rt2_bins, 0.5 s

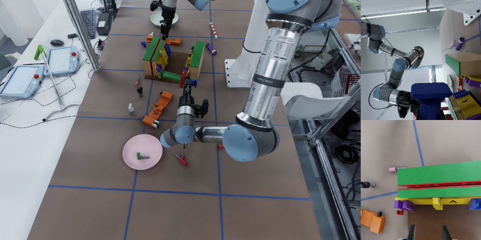R 516 -42 241, 18 21 -96, -24 -94 -25, 40. L 377 328 252, -2 -100 5, 8 -5 -100, 26. Camera 377 1112 1026, 3 -58 -82, -100 -4 0

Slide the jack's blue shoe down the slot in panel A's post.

0 132 127 110 114 140 134 138 128 128 128 128 128 128 254
